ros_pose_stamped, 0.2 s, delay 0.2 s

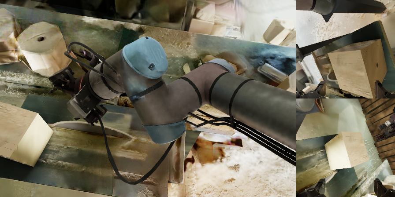R 358 168 261, 13 69 -71, 53 56 64, 88. L 353 454 228, -8 -69 -72, 54 58 -61, 88. Camera 77 -4 760, 49 -9 -87, -10 -99 5
right_pose: {position: {x: 0.3585, y: 0.1679, z: 0.2609}, orientation: {x: -0.282, y: -0.881, z: -0.377, w: 0.047}}
right_gripper: {position: 0.0876}
left_pose: {position: {x: 0.3529, y: 0.4537, z: 0.2282}, orientation: {x: 0.273, y: 0.887, z: -0.365, w: 0.070}}
left_gripper: {position: 0.0876}

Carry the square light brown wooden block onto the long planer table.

right_pose: {position: {x: 0.3578, y: 0.1992, z: 0.2462}, orientation: {x: -0.285, y: -0.876, z: -0.385, w: 0.054}}
left_pose: {position: {x: 0.3525, y: 0.4517, z: 0.2160}, orientation: {x: 0.283, y: 0.879, z: -0.379, w: 0.064}}
